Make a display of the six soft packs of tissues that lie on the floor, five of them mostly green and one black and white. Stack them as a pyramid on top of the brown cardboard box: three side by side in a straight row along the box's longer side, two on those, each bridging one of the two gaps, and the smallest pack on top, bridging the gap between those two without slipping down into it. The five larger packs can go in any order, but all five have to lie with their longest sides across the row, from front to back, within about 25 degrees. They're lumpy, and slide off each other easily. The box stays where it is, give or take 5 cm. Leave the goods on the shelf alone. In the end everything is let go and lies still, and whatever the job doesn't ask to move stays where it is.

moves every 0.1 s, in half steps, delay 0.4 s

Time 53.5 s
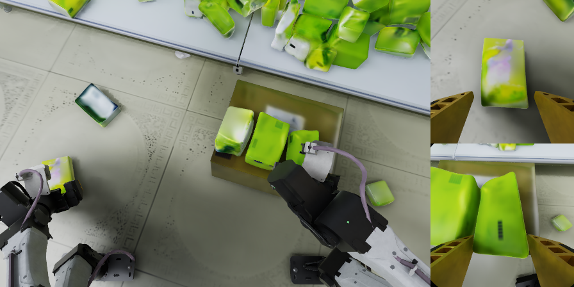C572 R551671290512579560598500480080 L388716285481582554595502531093

R500450498 L501508496
R501444506504500499514 L501506496
R503444514510500498514 L501504496
R506444519517500495507 L501504496
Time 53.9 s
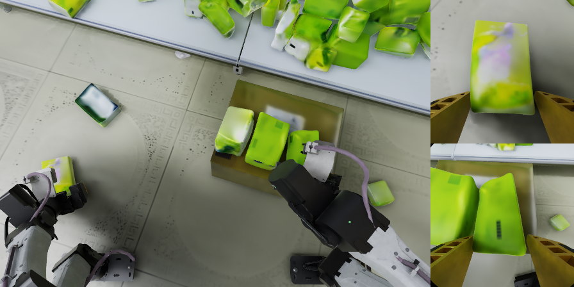C572 R551669290513579560598499480080 L388721284482582554595502530093

R508444523521500490500 L500504498
R528440517510494490500 L502504498
R541434511500488492500
R533456502495486493500
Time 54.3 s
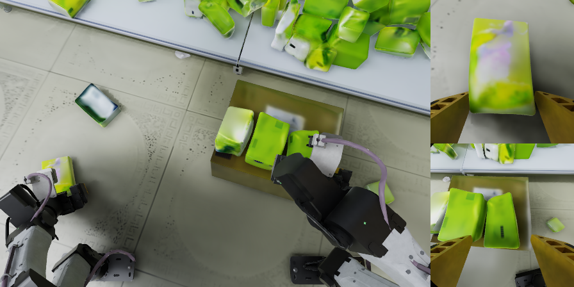C572 R551659292512577563598502479093 L388722284482582554595502530093

R539478501493484495500 L498498500500500500460
R552494504489486496500 L498498500500500500460
R564492506489488498500 L498498500500500500460
R562500507492482500500 L500498500500500500460
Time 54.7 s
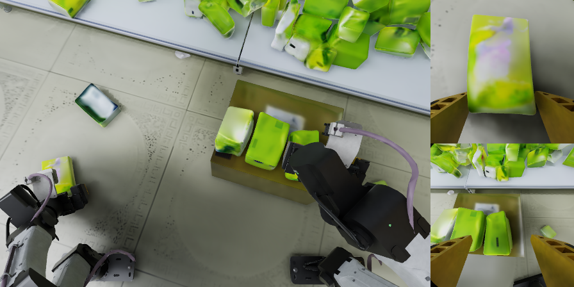C572 R556648295516571569597501477093 L389722284482583553595501530093

R560508507494478501500 L500498500500500500460
R549518501492476501500 L500496500500500500460
R542542496487472498500 L497490507504500501490
R541554500488470500500 L496484513509500502490
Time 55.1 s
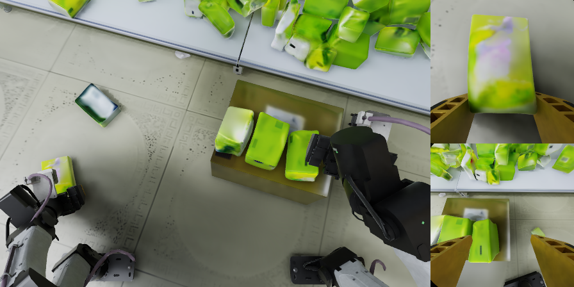C572 R568645298519573566597498474093 L388722284482583553595502530075

R538554499490470502500 L495480515511500504490
R534558496492468501500 L499468516511504502490
R531562494494464503500 L503458514509506502490
R533568494494464503500 L505448515506508501490
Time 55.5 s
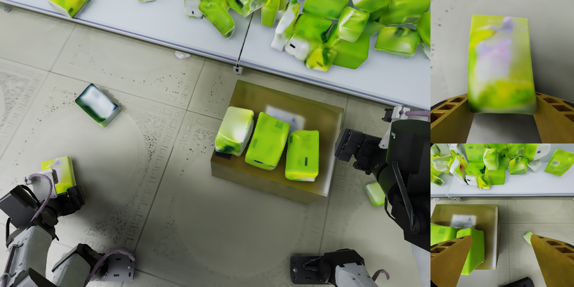C572 R583645299519572566596499474093 L389722284482583553595501530075

R527570493495462505500 L511422528511512504490
R521572492497458505500 L523404536513514506490
R521574494499458506500 L534398538514516508490
R504558499501462506500 L523418534514510508490
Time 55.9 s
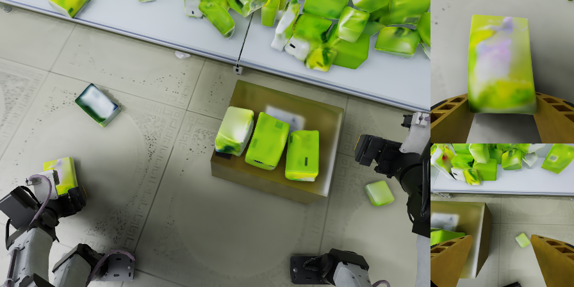C572 R595653299518574565597497476093 L391721283485584553596499529075

R500562498501462506500 L526424532511506506490
R503566495503462506500 L538426527509504502490
R514580489501462508500 L548416528509504504490
R501564494501466508500 L528426527511498506490
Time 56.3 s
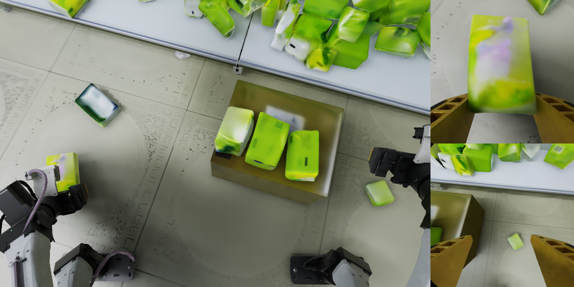C572 R605662296513576564599496484093 L396711284490583555598499521075

R499562494503464507500 L529428525511496504490
R500564492507464505500 L539430521507496503490
R508580486505462507500 L552422525509498502490
R496564491505466507500 L533428524511494504490
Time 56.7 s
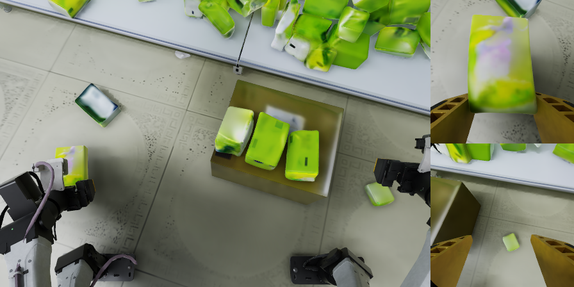C572 R612672294506577564600497494093 L405703287495583556599497513075

R494560491509464504500 L533430522511490504490
R496564491511464504500 L540432519511490504490
R499578484509462506500 L553424525511494502490
R490562490509468506500 L533436522511490502490
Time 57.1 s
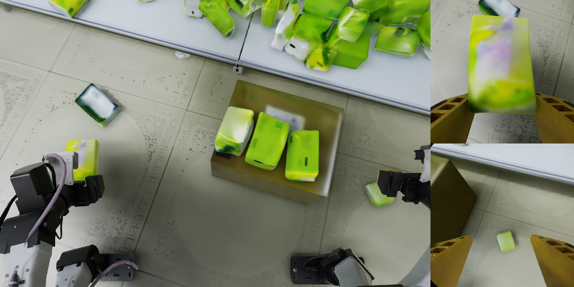C572 R617682291499578563600498504093 L414696289499583556600497507075

R485548495511470504500 L533436522511488502490
R483542497513472504500 L542440518509490502490
R484550493509474506500 L557430524511494502490
R479540496510478508500 L539438523512490500490
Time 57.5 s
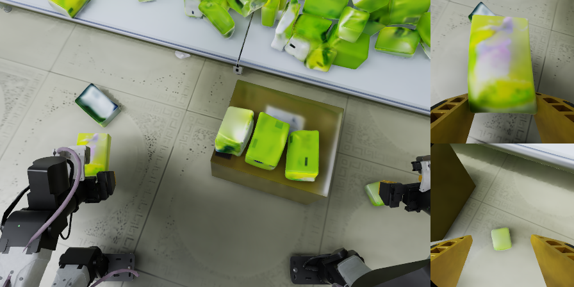C572 R621692288491579561599499516093 L424688290501582558600497502075

R476530501511482506500 L539438523514488499490
R474526505511486506500 L546440520510490500490
R474530505510490510500 L561430523512494500490
R472526503510492512500 L543440522514492499490
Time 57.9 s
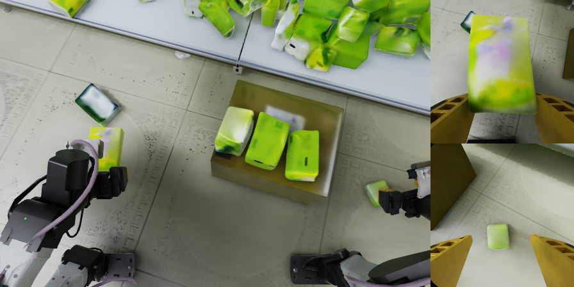C572 R622699286486579560597498526093 L433682292503582557600497499075

R472520503510494512500 L545442522514490499490
R472516503510494510500 L552440519512492500490
R472518505510496512500 L567434522514496497490
R470516504508496513500 L547444522514494497490
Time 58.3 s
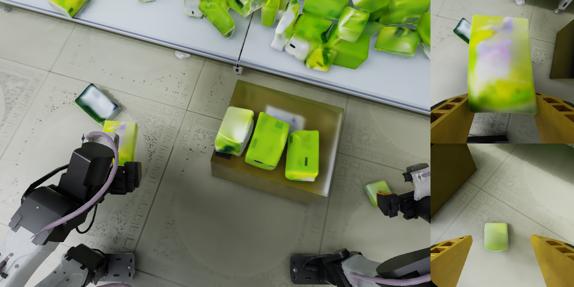C572 R623703286484579559595496530093 L443676293504583556600497496075

R470512504508496513500 L548446519514494497490
R472508505508496513500 L556444518512494498490
R472506505508496513500 L573438519512498498490
R472506505508496513500 L552446519514496497490
